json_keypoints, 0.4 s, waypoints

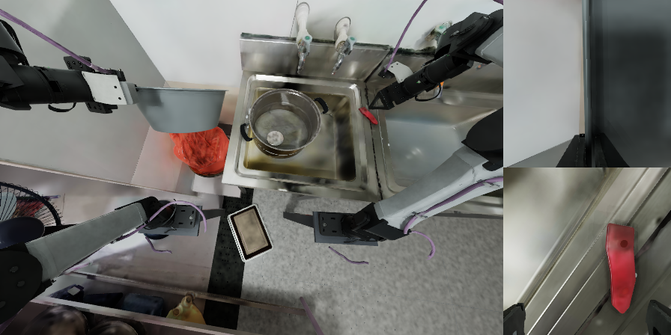R 434 -432 111, 21 9 -97, 52 -85 4, 67. L 326 346 250, 66 -33 -67, -71 0 -70, 5. Camera 43 17 542, 27 2 -96, 5 -100 -1
{"right": {"points": [408.9, -442.2, 227.6, 411.8, -394.4, 109.3, 456.9, -468.9, 112.4]}, "left": {"points": [246.4, 385.8, 330.3, 317.3, 346.2, 241.1, 334.7, 346.1, 258.4]}}

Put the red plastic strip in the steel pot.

{"right": {"points": [420.0, -472.4, 216.7, 421.1, -420.4, 100.3, 465.9, -494.3, 99.7]}, "left": {"points": [246.3, 385.8, 330.3, 318.7, 346.2, 242.6, 332.9, 346.1, 256.7]}}
